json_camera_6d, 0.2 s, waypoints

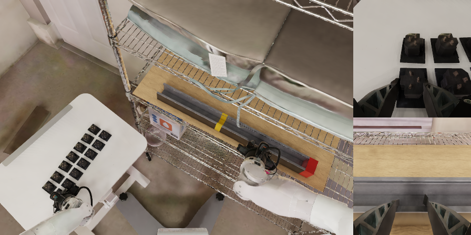R 324 113 1022, 39 -39 84, 87 46 -19, 40. L -521 354 1159, -62 -2 78, 49 -79 37, 32. Camera 1206, 2 -43 -90
{"right": {"position": [0.324, 0.113, 1.022], "rotation": [0.313, -0.797, -0.516, 0.866, 0.463, -0.190], "gripper": 0.040}, "left": {"position": [-0.521, 0.354, 1.159], "rotation": [-0.608, -0.617, -0.499, 0.492, -0.787, 0.373], "gripper": 0.032}}

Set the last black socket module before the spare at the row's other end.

{"right": {"position": [0.324, 0.122, 1.027], "rotation": [0.322, -0.808, -0.493, 0.863, 0.464, -0.198], "gripper": 0.038}, "left": {"position": [-0.521, 0.355, 1.159], "rotation": [-0.608, -0.617, -0.500, 0.493, -0.787, 0.372], "gripper": 0.040}}
